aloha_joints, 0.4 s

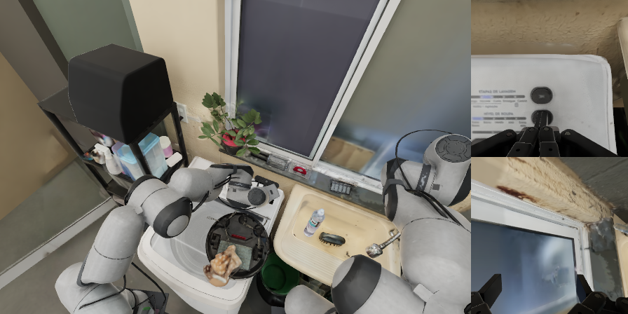R joints -37 -13 0 -122 -20 152 97, 511 -738 687, 45 -54 -71, -68 30 -67, 88. L joints -29 45 -14 -97 68 160 -79, 563 -178 236, 49 -17 -86, -34 -94 -1, 0. Camera -51 -57 1315, 63 4 -78, 10 -99 3
[-0.509, 0.787, -0.244, -1.699, 1.184, 2.788, -1.380, 0.00, -0.638, -0.231, -0.003, -2.125, -0.344, 2.645, 1.688, 1.00]

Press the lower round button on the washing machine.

[-0.468, 0.562, -0.309, -1.888, 1.089, 2.751, -1.325, 0.46, -0.638, -0.231, -0.003, -2.125, -0.344, 2.645, 1.688, 1.00]
